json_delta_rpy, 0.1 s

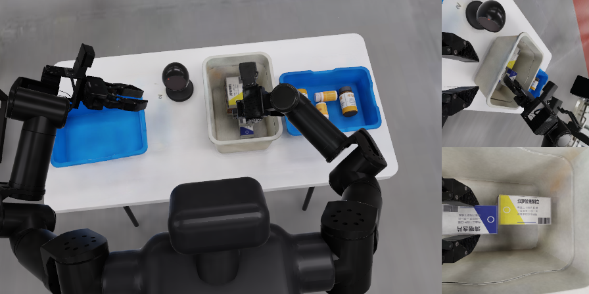R 513 -131 105, 31 1 -95, 1 -100 -1, 43. L 501 178 299, 8 -81 -58, -90 -31 31, 39. Camera -43 -14 1296, 35 -2 -94, -10 -100 -2

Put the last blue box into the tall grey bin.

{"right": {"position": {"x": 0.0, "y": -0.6, "z": -9.9}, "rotation": {"roll": -0.3, "pitch": 0.2, "yaw": 0.2}, "grip": 0.00}}
